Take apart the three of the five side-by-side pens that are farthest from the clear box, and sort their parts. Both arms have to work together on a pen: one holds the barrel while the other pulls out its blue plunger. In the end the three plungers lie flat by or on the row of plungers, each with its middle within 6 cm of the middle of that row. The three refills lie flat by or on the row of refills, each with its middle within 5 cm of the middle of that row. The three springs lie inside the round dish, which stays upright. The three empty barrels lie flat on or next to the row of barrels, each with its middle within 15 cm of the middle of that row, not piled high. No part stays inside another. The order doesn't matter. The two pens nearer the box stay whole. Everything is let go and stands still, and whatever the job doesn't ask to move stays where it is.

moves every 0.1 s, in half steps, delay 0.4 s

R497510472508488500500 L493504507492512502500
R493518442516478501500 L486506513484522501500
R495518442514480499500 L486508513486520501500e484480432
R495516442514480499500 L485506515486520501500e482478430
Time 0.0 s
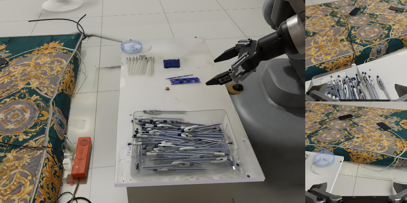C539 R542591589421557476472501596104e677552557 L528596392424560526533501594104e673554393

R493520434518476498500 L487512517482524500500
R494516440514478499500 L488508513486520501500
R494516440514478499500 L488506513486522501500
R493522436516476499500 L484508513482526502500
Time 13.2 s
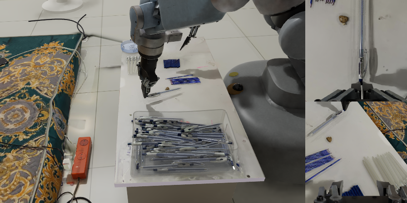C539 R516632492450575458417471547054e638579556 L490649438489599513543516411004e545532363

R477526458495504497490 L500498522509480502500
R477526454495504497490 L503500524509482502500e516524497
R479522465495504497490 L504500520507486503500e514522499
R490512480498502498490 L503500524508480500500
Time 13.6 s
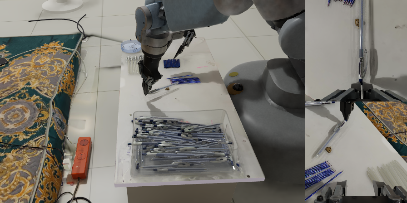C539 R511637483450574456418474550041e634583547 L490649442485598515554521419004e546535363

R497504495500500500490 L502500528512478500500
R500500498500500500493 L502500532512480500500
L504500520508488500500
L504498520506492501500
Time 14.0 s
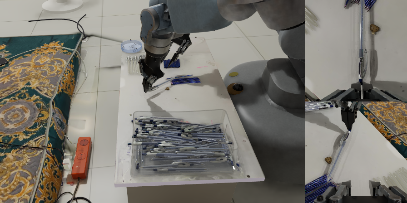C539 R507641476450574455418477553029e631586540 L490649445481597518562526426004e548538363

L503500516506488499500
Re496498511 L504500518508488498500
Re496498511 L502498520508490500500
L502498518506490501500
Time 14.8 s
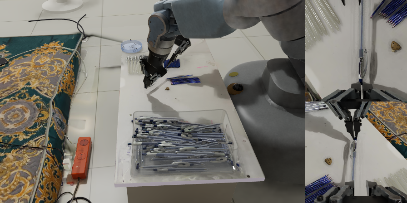C539 R507642475450574455418478553020e630586541 L490650451476594523576533444004e551543363

hold
hold
hold
hold
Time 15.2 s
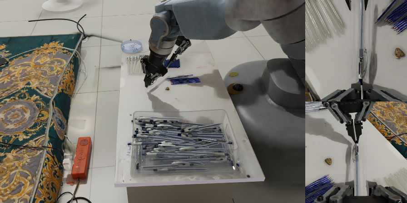C539 R507642475450574455418478553020e630586541 L491650454475594525579534449004e552544363

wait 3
R492518489
R483536477
R485536474
R487528484
R486522489
R487520488e479502506
R494512491e486500511
R500506498
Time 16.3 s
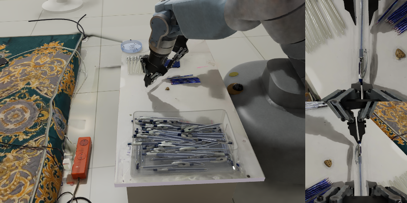C539 R504647472450574455418478554020e627587538 L491650454475594525579534449004e552544363

R500500500500500500495
R498500500500500500495
R498500500500500500491
R500500500500500500492
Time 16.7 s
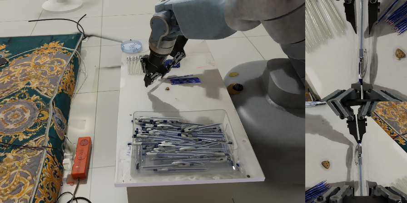C539 R502650470450574455418478553020e624587538 L491650454475594525579534449004e552544363

R500500500500500500493
R502500500500500500495
R502500500500500500495
R502500500500500500495
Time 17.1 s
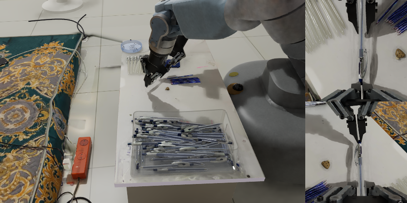C539 R502650470450574455418478553012e624587538 L491650454475594525579534449004e552544363

R502500500500500500495
R508500509500500500505 L492500489
R514498520 L486500480
R517498525 L478502470
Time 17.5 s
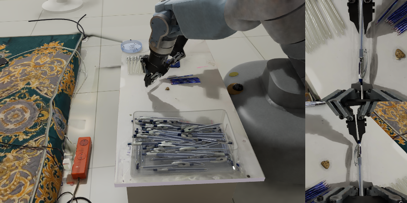C539 R502650470450574455419478554008e624587538 L491650454476594525579534449004e552544363

R518498527 L472502463
R523496536e525488536 L470500461
R527496544e528484539 L467500456
R519496535 L470500461
R517494525 L478502470e507502495
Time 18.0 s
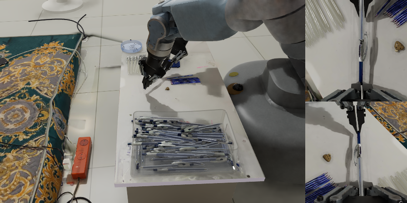C539 R505650473450574455418478553008e627586541 L489650451476594526579534449004e553544362

R515494524 L481500475e507504496
R515498526 L484504471
R512496518 L487504476
R509496516 L490504482
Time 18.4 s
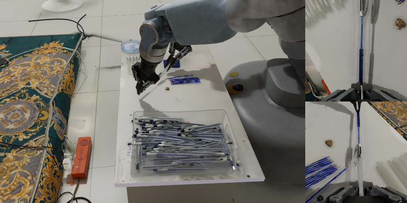C539 R509650480450574455418478553008e631584547 L484651444476594526579535449004e553542360

R506496511 L491502487
R506490509 L491490487
R506484509 L491478487
R502488508 L492482491
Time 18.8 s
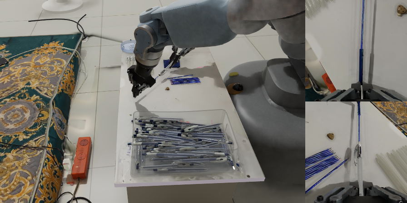C539 R512650484450574455418478553008e635582549 L481651439476594526579535449004e554542359

R498494502 L498492500
L500500502
hold
hold
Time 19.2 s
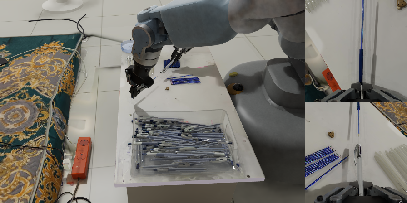C539 R513648486450574455418478553008e636582551 L480649437475594525579534449004e555541358

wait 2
R487496529501502506500 L513496514494510501500
R477494558500506510500 L523492526488518502500
R476496572502508512500 L528490537488522502500
R477502570504508509500 L525492536488524502500
R477502568504508509500 L527492533486524503500
R475502568502508510500 L527490535488522502500
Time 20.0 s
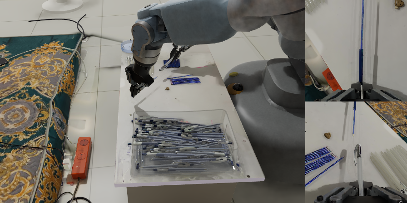C539 R511646489448572455420475554008e637581552 L481648438476594523577533445004e554540359

R477504570503506505500 L527490535488522502500
R478506572504504501500 L527492531487524505500
R473502569504504501500 L527492533489524504500
R471502571505504503500 L529492533488522502500
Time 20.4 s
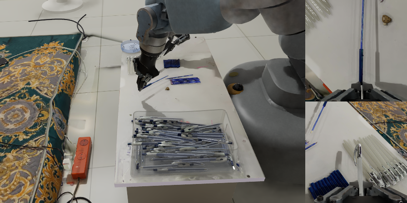C539 R506645503439568459425468558008e639579555 L486647445478596518566529431004e550539362

R473502571505504503500 L527490533488522502500
R473504571507504503500 L525490536488522502500e483508528
R473502569505502503500 L527492533488524502500e483508528
R473502571504502501500 L530492537488524502500
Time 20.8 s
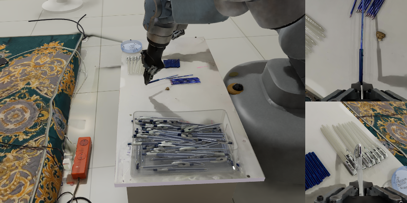C539 R501645516437568463428465560008e637578558 L491645451478597513554523419004e546539366

R474504573506504501500 L529492533488522502500
R471502569505504503500e481500508 L525490534488522502500
R473502569505504503500e481500508 L527492531486524503500
R473504571504506501500 L525492532488524502500
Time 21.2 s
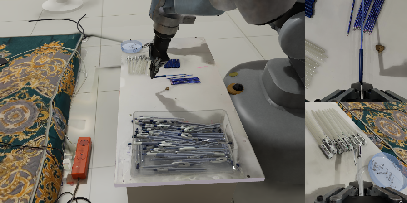C539 R496645530435568466429462560008e634577562 L497643458479597508540516410004e542539372

R484504542 L529494535486526503500
R495502515 L530494537483530505500
L524512530491520504500
L511528512498506500500
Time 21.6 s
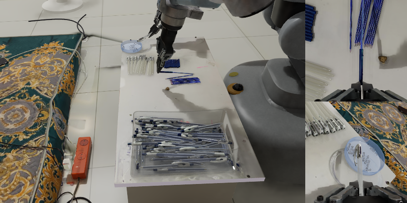C539 R490645543433567470432459560008e631577564 L502641464478598503524508403004e537539379

L489528494e494496509
L477516496e490488510
L466506494
L468508494
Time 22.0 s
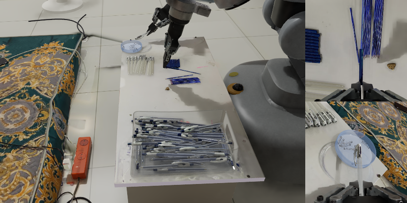C539 R489645547432568471433458561008e629576565 L507641471476597499509501400004e533539387

L466508494
L464506495
L463500497
L463496499
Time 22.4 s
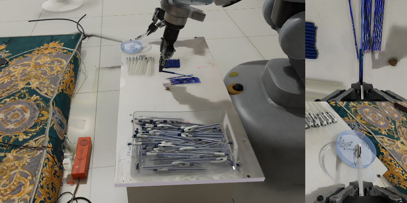C539 R489645547432568471433458561008e629576565 L502645470476597498509501400004e532538389

L474496501
L482490500
L488484500
L486482501
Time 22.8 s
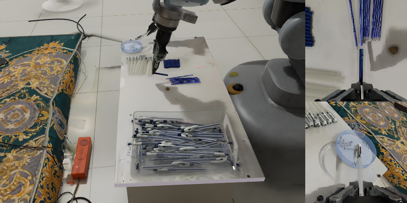C539 R489645547432568471433458561008e629576565 L496646469477597498509500400004e531537389

L489486498
L491488496
L491488496
L491490498
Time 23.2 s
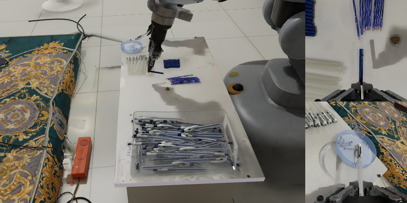C539 R489645547432568471433458561008e629576565 L492644469476597498509500400004e531536390

L491490498
L493492497
L495494497
Le496490501
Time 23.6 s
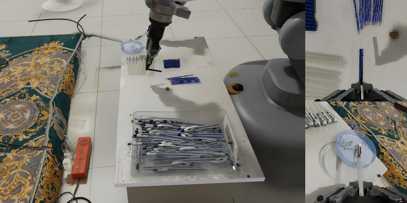C539 R489645547432568471433458561008e629576565 L491642469476597498509500400004e530535390

Le496490501
hold
hold
hold
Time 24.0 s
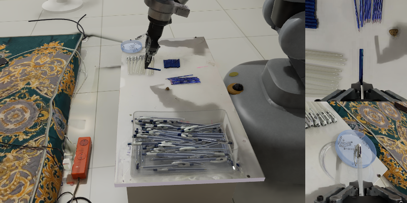C539 R489645547432568471433458561008e629576565 L490641469476597498509501400004e530534389

R486496493511500492500 L510502508506486499500
R475494485523500481500 L518504517510472498500
R465476476523498481500 L524506520511466496500
R469474480521498484500 L525506522513466495500
R479480488521498484500 L525504524514468497500
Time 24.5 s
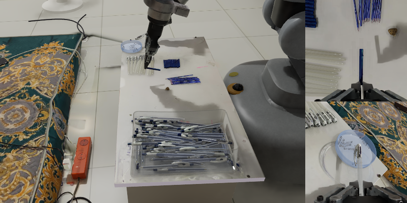C539 R489647547434570473432459560008e628576566 L490640469476597498512501401004e530533389

R486482489519498484500 L527504521514468497500
R488482492520498486500e450502494 L526506519513466495500
R488484492520498486500e450506483 L524506520513466495500
R489484488517500484500 L523504522516466497500
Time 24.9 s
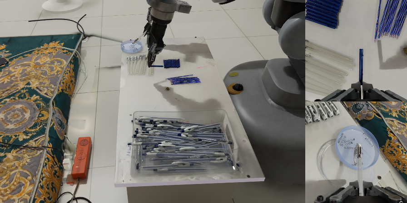C539 R485645545445582485425460554008e617576568 L494641473478598501535509407004e532538389

R488484492517500484500 L525504522516466497500
R489488498511500492500e469508478 L524506520513466495500
R491494498e495520466 L525506522513466495500
L525504522514466497500e542558498
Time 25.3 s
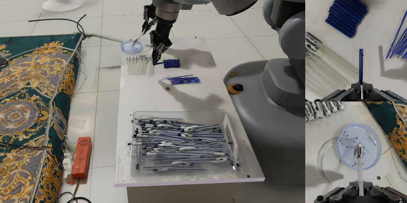C539 R485643543457590497420463547008e606576567 L498642477479598505557517419004e535543389

L527504523514468497500e574594504
Re508518468 L532506526515466495500
Re510524457 L534508526517464493500
R507494505 L536510526516464491500
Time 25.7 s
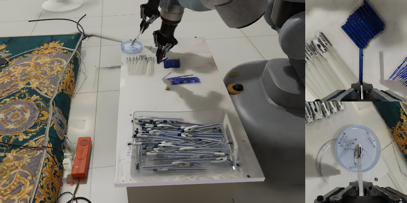C539 R483641542461592503418464545008e600577564 L502643480479597509574522436004e538549388

R511486516 L531508522517464493500
R512482520e520510486 L529510521517464495500
R513482516e520514478 L526516517515464493500
R509488506 L521522514509478494500
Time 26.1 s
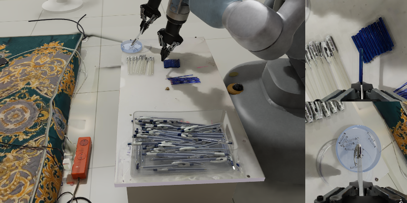C539 R483642542462592503418465545008e601580559 L506643485477596513586526457004e558570392

R501492504 L516526511503492495500
L507524503e531510524
Re504512471 L505520503e532510526
Re503514465 L509520502
